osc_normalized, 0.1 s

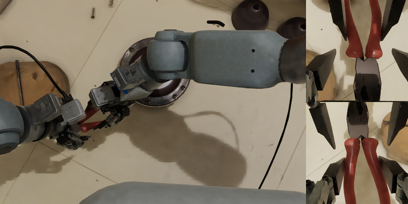R 289 187 155, -34 60 -72, 87 49 0, 50. L 276 209 162, 20 -36 -91, -87 -50 0, 77. Camera 100 28 1198, 22 1 -97, 6 -100 0

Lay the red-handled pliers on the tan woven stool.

[0.000, 0.000, 0.000, 0.000, 0.000, 0.000, 0.85, -0.002, -0.008, 0.004, -0.005, -0.002, -0.006, -0.54]
